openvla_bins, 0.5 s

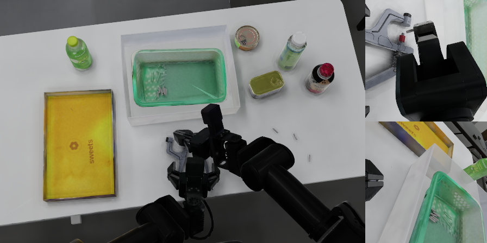R -10 42 1353, -73 -20 65, 65 -49 58, 3. L 33 121 1367, 3 -56 83, 100 4 -1, 105. Camera 1368, 0 -27 -96

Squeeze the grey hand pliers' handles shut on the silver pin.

120 122 130 128 128 128 1 128 128 128 128 128 128 254
